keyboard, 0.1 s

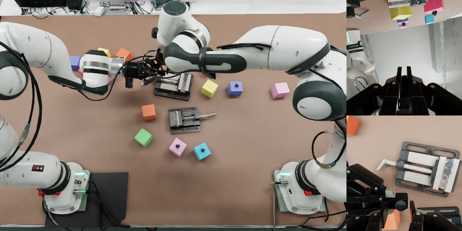R -58 822 531, -16 99 1, 99 16 1, 38. L -60 846 536, 99 17 -1, 4 -16 99, 11. Camera 1035, -1 93 36, 100 1 0

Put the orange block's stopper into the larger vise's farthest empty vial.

L> x1
